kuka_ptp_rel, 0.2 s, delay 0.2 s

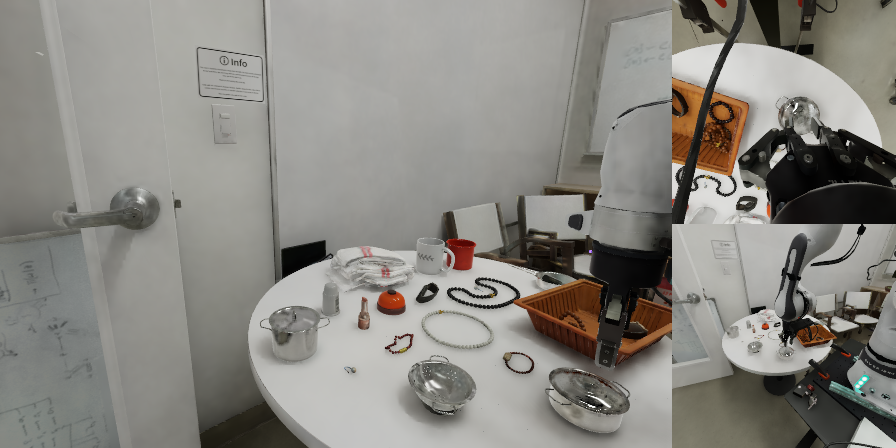R joints 18 17 -7 -153 17 169 -1, 397 60 104, -2 2 -100, 6 100 2, 32. Camera 430 639 403, 61 -75 -25, -78 -63 1

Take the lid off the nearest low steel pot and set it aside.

PTP_REL {A1 -0.59, A2 -0.07, A3 0.61, A4 -0.15, A5 -0.40, A6 0.45, A7 0.33}
GRIP(32.7)
